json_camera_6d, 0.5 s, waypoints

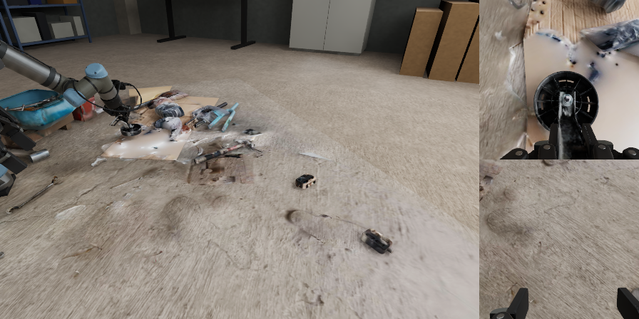R -383 -2 526, 45 67 60, 40 45 -80, 88. L -579 -204 1449, 5 50 86, 100 4 -8, 27. Camera 688, 0 -86 -50
{"right": {"position": [-0.383, -0.002, 0.526], "rotation": [0.800, -0.597, 0.067, 0.401, 0.447, -0.800], "gripper": 0.088}, "left": {"position": [-0.579, -0.204, 1.449], "rotation": [0.080, -0.864, 0.498, 0.996, 0.044, -0.083], "gripper": 0.027}}

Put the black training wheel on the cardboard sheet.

{"right": {"position": [-0.383, -0.002, 0.526], "rotation": [0.800, -0.597, 0.067, 0.401, 0.447, -0.800], "gripper": 0.088}, "left": {"position": [-0.579, -0.180, 1.463], "rotation": [0.081, -0.864, 0.497, 0.995, 0.045, -0.084], "gripper": 0.000}}
